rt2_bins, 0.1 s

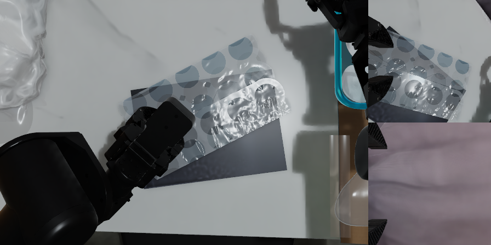R 583 -217 201, 95 16 -28, 16 -99 -3, 105. L 293 79 123, 34 -18 -92, -66 -74 -10, 46. Camera 298 -2 856, 0 6 -100, 1 -100 -6

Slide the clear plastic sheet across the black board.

0 128 128 128 128 128 128 0 130 121 123 133 135 120 177
